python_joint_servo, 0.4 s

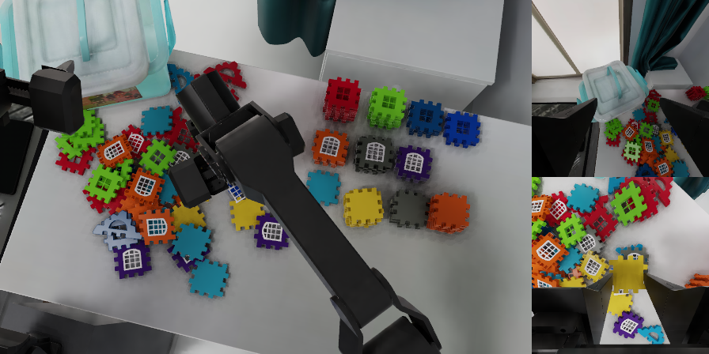R joints 49 139 130 -65 1 7, 356 92 64, 20 19 -96, 67 -75 -1, 39. L joints 1 70 75 -43 0 1, 357 318 282, 78 2 -62, 1 -100 -1, 86. Camera 163 -7 785, 25 6 -97, 25 -97 0
right.servo_j([0.852, 2.434, 2.275, -1.136, 0.026, 0.124])
right.gripper.move(0.039)
left.servo_j([0.016, 1.222, 1.302, -0.752, -0.003, 0.012])
left.gripper.move(0.086)

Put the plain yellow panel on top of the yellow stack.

right.servo_j([0.836, 2.350, 2.160, -1.121, 0.048, 0.226])
right.gripper.move(0.000)
